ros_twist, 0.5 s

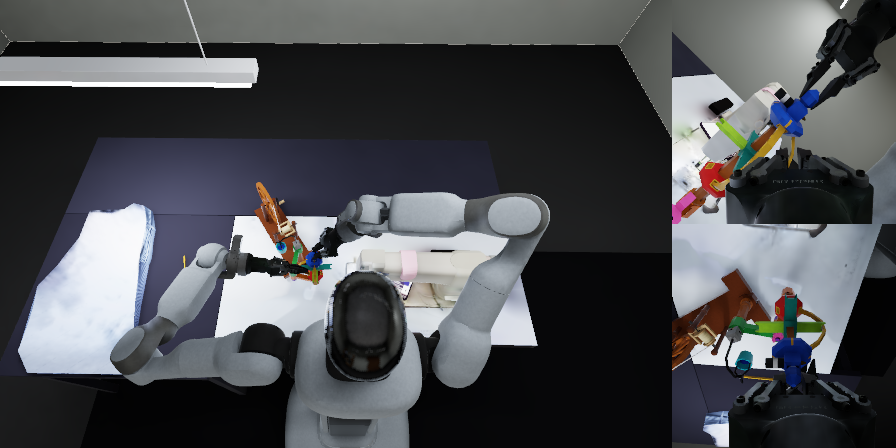R 336 121 350, -1 53 -85, -100 -7 -4, 19. L 308 154 293, -4 -99 -14, -70 -7 71, 12. Camera -170 42 1427, 50 1 -87, 1 -100 0

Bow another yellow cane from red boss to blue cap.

right_twist: {linear: {x: 0.000, y: 0.000, z: 0.000}, angular: {x: 0.00, y: 0.00, z: 0.00}}
right_gripper: {position: 0.000}
left_twist: {linear: {x: 0.031, y: 0.161, z: -0.053}, angular: {x: 0.30, y: 0.14, z: 0.24}}
left_gripper: {position: 0.013}
